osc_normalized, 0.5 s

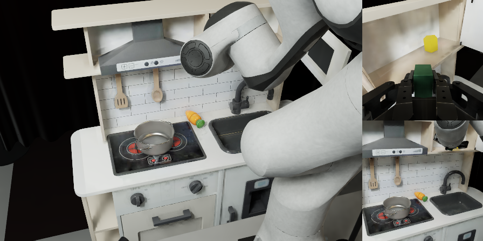R 441 -34 302, 74 -57 -36, -64 -75 -14, 25. Camera -401 340 738, 78 -20 -60, -26 -97 -1

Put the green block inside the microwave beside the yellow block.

[0.200, -0.172, 0.021, -0.236, 0.020, 0.250, 1.00]
